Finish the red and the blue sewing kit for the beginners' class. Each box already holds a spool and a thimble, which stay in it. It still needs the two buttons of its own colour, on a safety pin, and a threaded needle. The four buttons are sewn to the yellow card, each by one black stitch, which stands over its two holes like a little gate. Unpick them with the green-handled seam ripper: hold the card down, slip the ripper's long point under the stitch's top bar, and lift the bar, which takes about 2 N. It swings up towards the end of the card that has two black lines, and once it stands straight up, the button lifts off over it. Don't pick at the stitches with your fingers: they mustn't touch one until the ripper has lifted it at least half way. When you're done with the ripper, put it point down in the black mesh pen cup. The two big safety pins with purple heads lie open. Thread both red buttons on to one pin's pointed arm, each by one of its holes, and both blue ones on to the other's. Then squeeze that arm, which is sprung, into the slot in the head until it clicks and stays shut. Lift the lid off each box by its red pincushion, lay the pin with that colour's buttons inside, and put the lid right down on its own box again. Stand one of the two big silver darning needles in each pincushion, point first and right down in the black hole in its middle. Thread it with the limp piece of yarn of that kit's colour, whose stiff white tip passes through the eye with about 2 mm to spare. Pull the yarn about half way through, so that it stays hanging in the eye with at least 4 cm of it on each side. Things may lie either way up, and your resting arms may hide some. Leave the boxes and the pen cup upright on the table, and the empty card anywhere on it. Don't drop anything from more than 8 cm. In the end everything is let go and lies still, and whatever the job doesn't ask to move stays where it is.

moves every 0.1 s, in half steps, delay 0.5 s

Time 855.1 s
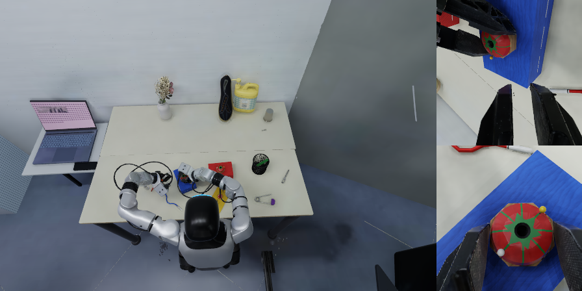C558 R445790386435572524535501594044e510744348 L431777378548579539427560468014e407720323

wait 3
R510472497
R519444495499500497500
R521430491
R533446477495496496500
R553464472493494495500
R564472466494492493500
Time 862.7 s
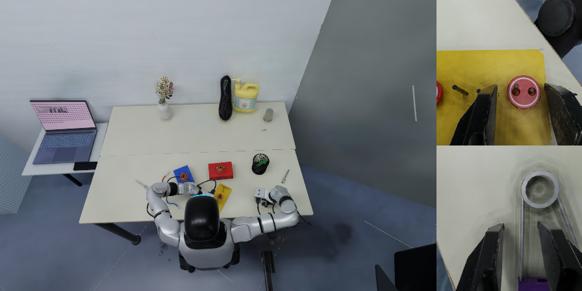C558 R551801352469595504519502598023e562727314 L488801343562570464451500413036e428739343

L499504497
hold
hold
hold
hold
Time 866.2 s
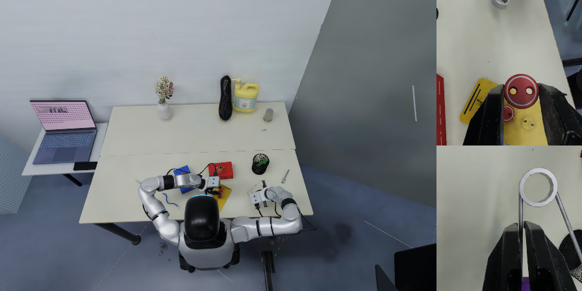C558 R541783357464588532471457585002e561716306 L498770355575566495489504401025e424720341

R486494503526470500499 L503492508
R486494503529468499499 L504492506
R486496503530468500499 L502492505
R485496505530468500499 L502494505
R485496505530468500499 L500498504
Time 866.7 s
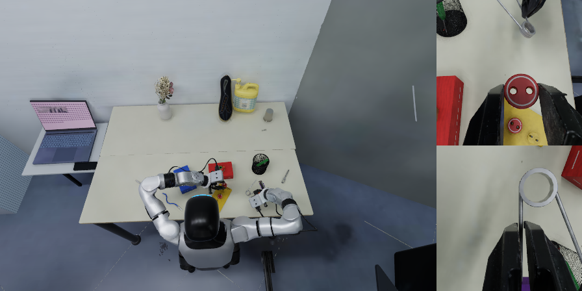C558 R538781358458582539456444570002e561716305 L503762359576564507506504400025e427716341

R485498505529468499499 Le497512503
R485498505529468499499 Le497512503
R486498507530468500499
R486498507530468500499
R486500507531468498499
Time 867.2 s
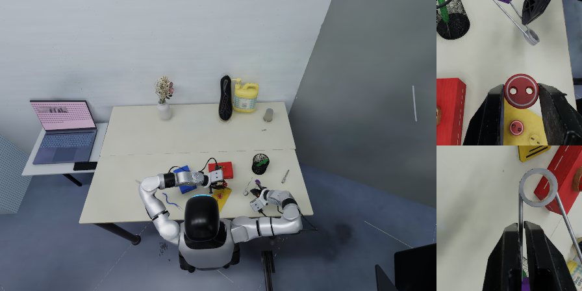C558 R534779358447572545442431543002e561716306 L503761359577563508507504400025e426716341

R486502507531468498499
R484502507530468500499
R484502508530468500499
R485502509530468500499
R484502508531468498499
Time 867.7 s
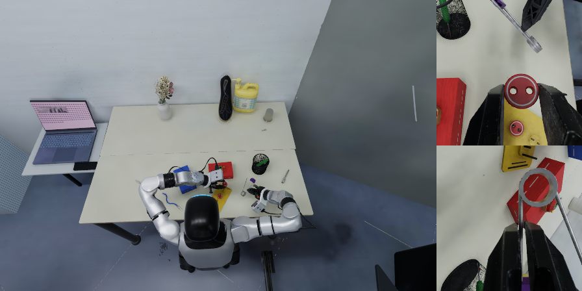C558 R530778359435562545436424511002e562719308 L503761360577563509508504400025e426717341

R484502508531468498499
R483502510531468498499
R480502511532466500499
R482500512533466498499
R481500514533468498499
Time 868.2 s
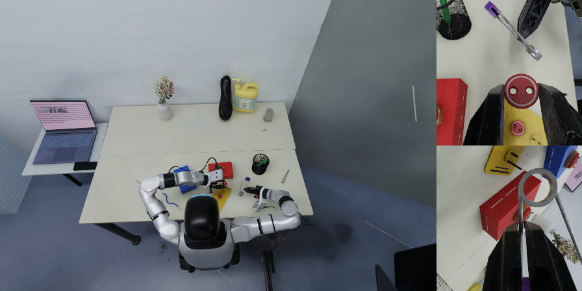C558 R527779360424552540437425478002e562723311 L503760360577563509508505400025e426717341

R479500515531468498499
R478498517533466498499
R478498517533466498499
R476498516533466498499
R476498516531470498499
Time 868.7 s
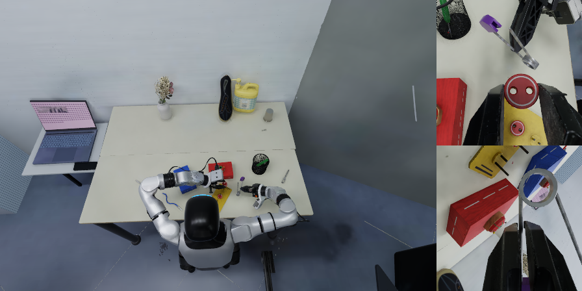C558 R522780362415544531447434447002e562728316 L503761360577563509508504400025e426717341

R479498515529472499499
R484498513524478499499
R484498513520482499499
R487496512518484499499
R484494513518484499499 Le499510502
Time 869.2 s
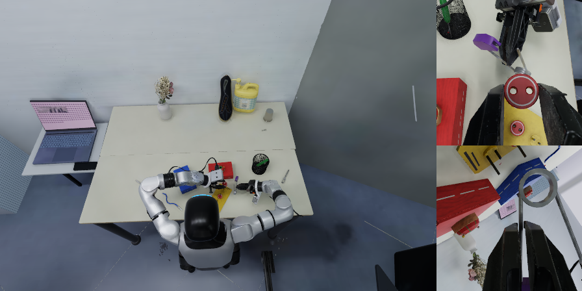C558 R518781365410539518461447425002e560733321 L503761360577563509508504400025e426717341

R484494513520482499499 Le499510502
R487494510514488502499
R495496507508494501499
R498494506
R496494505
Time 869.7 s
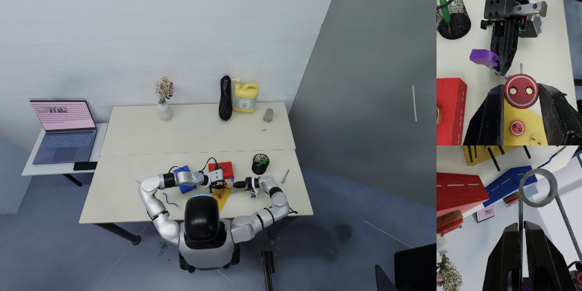C558 R514782367408538508476461411002e558737326 L503761360577563509508504400025e426717341

R496494505
R496494505
R497494503
R497496501
R497496501
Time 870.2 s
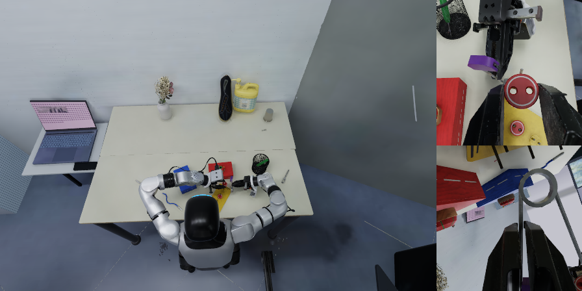C558 R512782368408539505481466408002e556739328 L503761360577563509508504400025e426718341

hold
hold
hold
L512504496
L522504494
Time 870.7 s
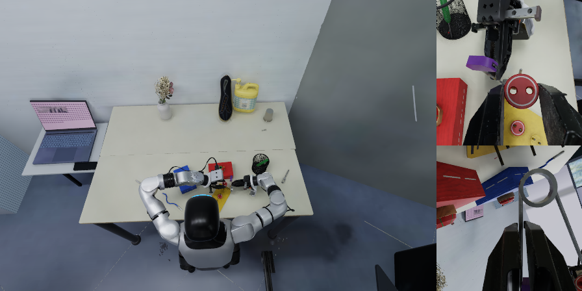C558 R512781369408538505482467407002e556739328 L503761360577563509508504400025e426718341

L525504493
L519502497
L516502498
L511500500
L509504499
L508508501
L509512499
L506508500
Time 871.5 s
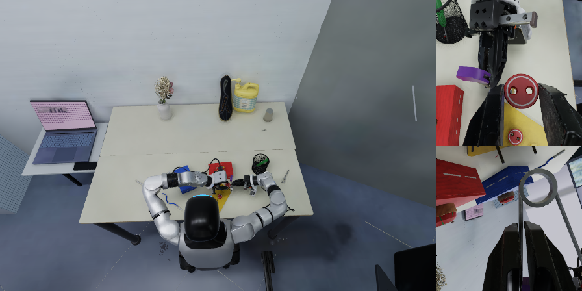C558 R512781369408538505481467407002e556739328 L507762359577563509507505400025e429719343

L504504502
hold
hold
hold
hold
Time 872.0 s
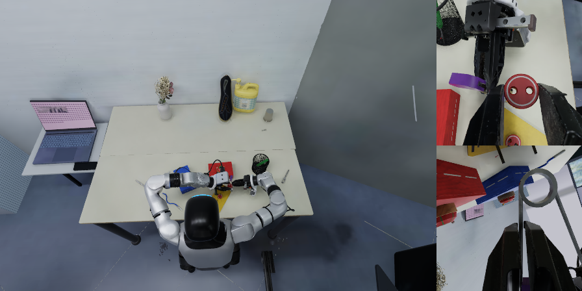C558 R512781369408538505481467407002e556739328 L509763358577563508507504400025e431720344

L499502502
L501506503
L501508503
L502510501
L502510501
L502512501
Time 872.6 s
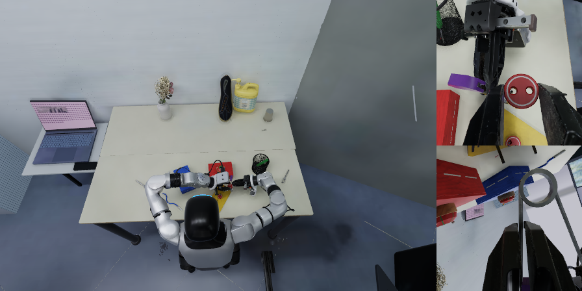C558 R512781369408538505481467407002e556739328 L509764358577563509508504400025e431720344

L501512503
L502508501
hold
hold
hold
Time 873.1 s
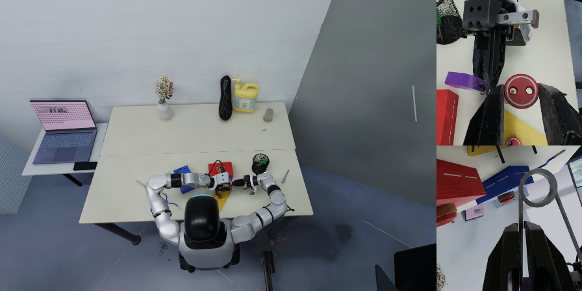C558 R512781369408538505481467407002e556739328 L510766359577563509508504400025e432721345

hold
L502512501
L502524501
L503532503
L502532505
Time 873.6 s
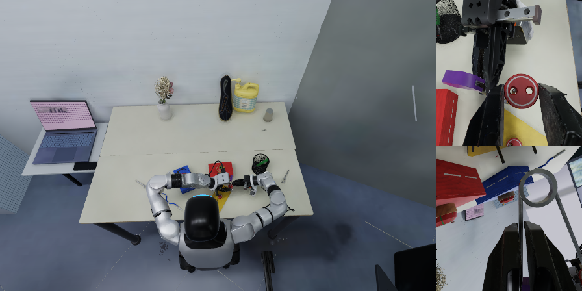C558 R512781369408538505481467407002e556739328 L510767359577563509508504400025e432723345

L499496502503500499514
L496460498503500499512
L497458497502500501510
L500478494
L471472492
L445452491
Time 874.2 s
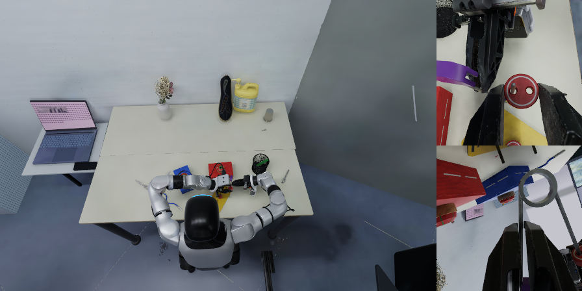C558 R512781369408538505481467407002e556739328 L510772359577563509508504400026e433725346

L444470490499512502500
L462504482497524503500
L477542493498534506500
L481562505499536508500
L489574506499540508500
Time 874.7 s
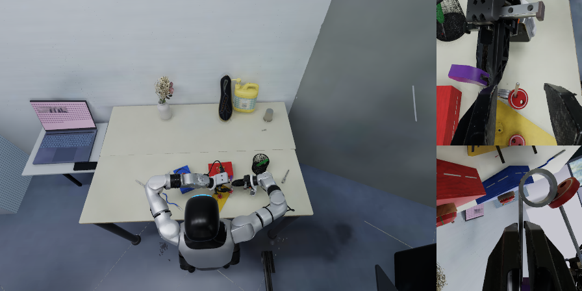C558 R512781369408538505481467407002e556739328 L507765360577563511509506401036e430722344

L487576510501540507500e523558518
L491548507500528504500e515542511
L491538511503524503500
L494532508503524503500
L495542507500524504500
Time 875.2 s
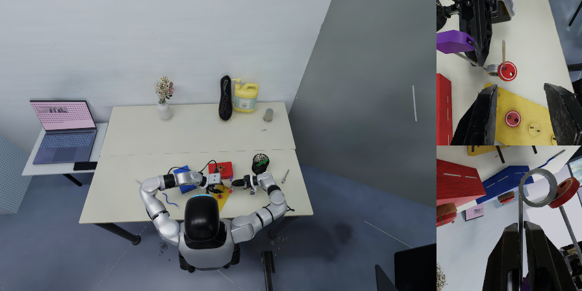C558 R512781369408538505481467407002e556739328 L500770358575565493489503401036e426724342

L491528505500514504500
L492522503501512503500
L493520501499514502500
L495522502499514502500
L495518502499510502500
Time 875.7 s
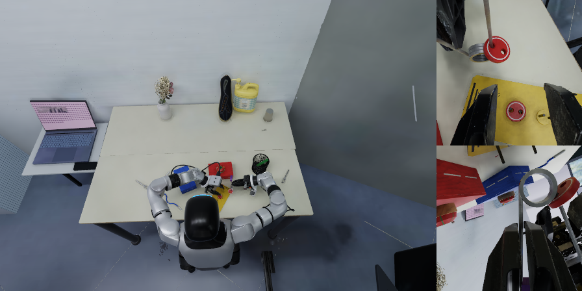C558 R512781369408538505481467407002e556739328 L499782358570568476467501406036e430733345

L496516500499510502500
L496516500499510502500
L497516503499508502500
L497514503499508502500
L497508501
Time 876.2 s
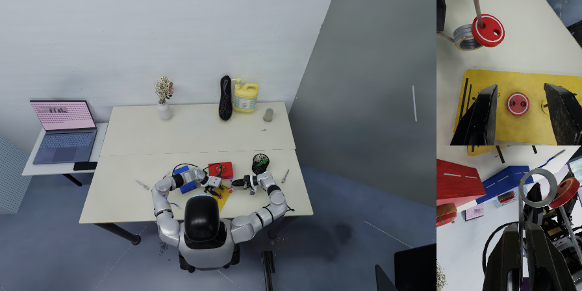C558 R512781369408538505481467407002e556739328 L497788359565569469457501410036e434737346

L496504500
L496500498
hold
hold
hold
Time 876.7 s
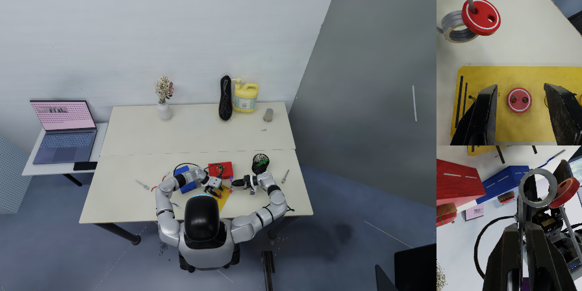C558 R512781369408538505481467407002e556739328 L497791359563570465452500412036e437740346

hold
hold
hold
hold
L500514500
L500526500
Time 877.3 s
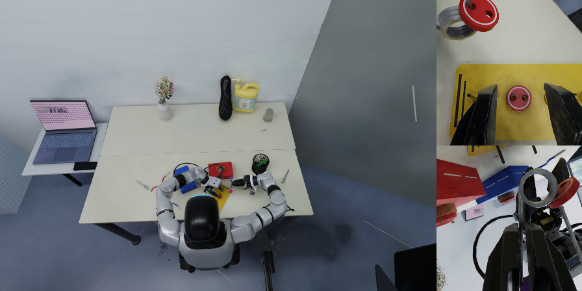C558 R512781369408538505481467407002e556739328 L497792359562570465450500413036e438741346

L499534502500502500500
L497532501
L497526501
L498524499
L499522497
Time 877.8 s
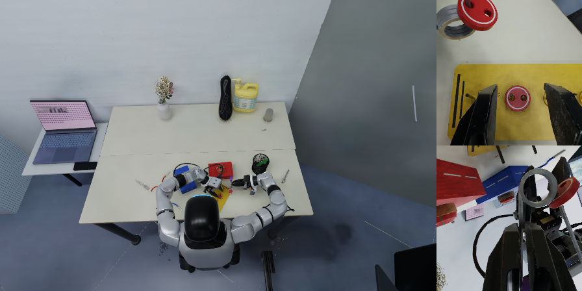C558 R512781369408538505481467407002e556739328 L497792359562570464451499413036e438741346

L497522497
L497522497
L500520496
L499514497
L499508497
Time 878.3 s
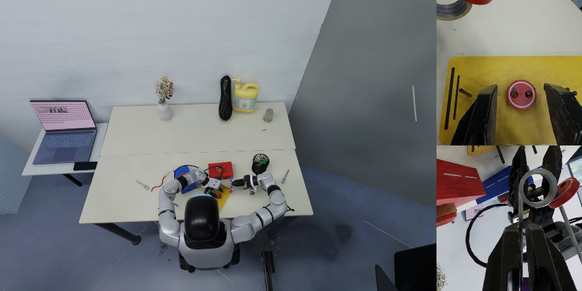C558 R512781369408538505481467407002e556739328 L497798360562569464450500413036e440745345

L498506495
L499506493
L500506496
L499504497
hold
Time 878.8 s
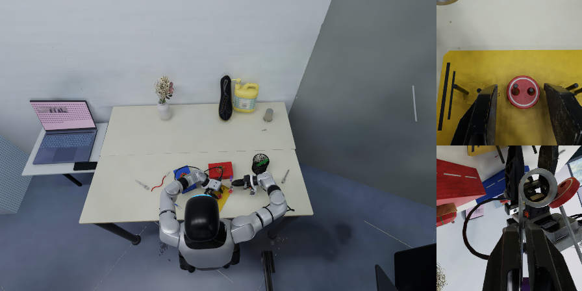C558 R512781369408538505481467407002e556739328 L497801360563569464450500413036e442747345

hold
hold
L500502500500502500465
L501502498500502500465
L500500500500500500476
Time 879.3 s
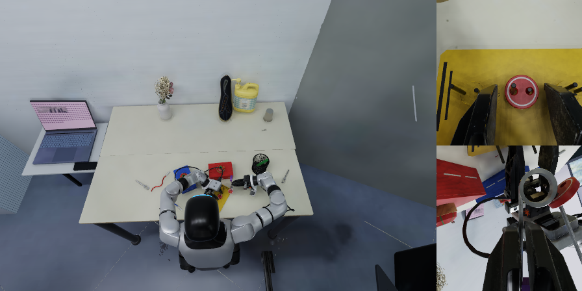C558 R512781369408538505481467407002e556739328 L496801359562570464450499413036e442748345

L498500499500500500476
L498500499499500502476
hold
hold
L499484502
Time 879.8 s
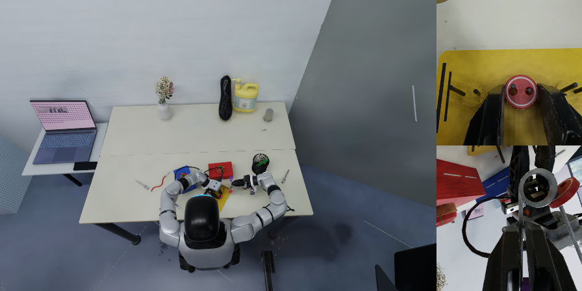C558 R512781369408538505481467407002e556739328 L497801359562569463449500414025e442748345

L499468502
L502450501
L508442497
L513416501501488492490
L516392504503476488490
L518386503502468484490
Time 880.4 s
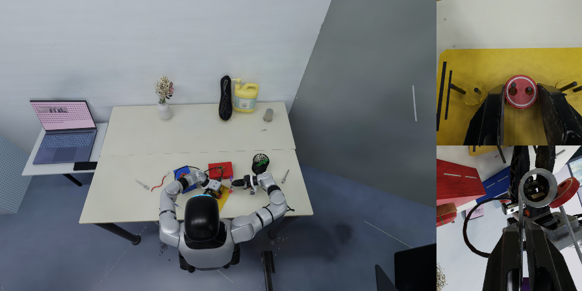C558 R512781369408538505481467407002e556739328 L496800359561570463449499414025e441746345

L520394498501464483490
L521408491500464485490
L518418492501462487490
L520432489501462487490e470482483
L522440489499462487490e476490486
